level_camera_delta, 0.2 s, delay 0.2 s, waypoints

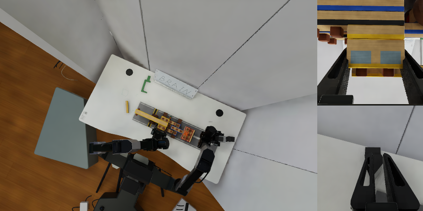R 495 1320 -107, 96 25 -11, -12 0 -99, 18. L 24 1331 -21, 30 69 66, -91 1 41, 63. Camera 1430, 0 99 11, 100 0 0

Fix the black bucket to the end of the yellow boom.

R501519501501500500499 L501496500500500500508
